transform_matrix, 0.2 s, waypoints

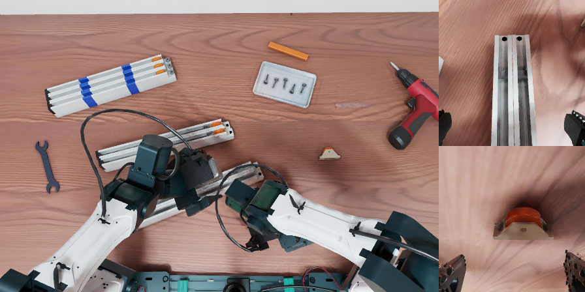R 146 -136 46, 10 -40 -91, 95 32 -4, 71. L 233 63 97, 26 -68 -68, -94 -34 -2, 80. Camera 21 10 900, 34 4 -94, 1 -100 -4
right matrix: -0.309 0.946 0.097 0.146 0.857 0.321 -0.402 -0.136 -0.412 -0.041 -0.910 0.046; gripper: 0.071
left matrix: 0.221 -0.939 0.264 0.233 -0.643 -0.344 -0.684 0.063 0.734 -0.019 -0.679 0.097; gripper: 0.080

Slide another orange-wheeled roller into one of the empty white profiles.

right matrix: -0.301 0.944 0.132 0.151 0.848 0.329 -0.417 -0.140 -0.437 -0.014 -0.899 0.047; gripper: 0.072
left matrix: 0.257 -0.933 0.252 0.230 -0.658 -0.360 -0.661 0.066 0.707 0.004 -0.707 0.080
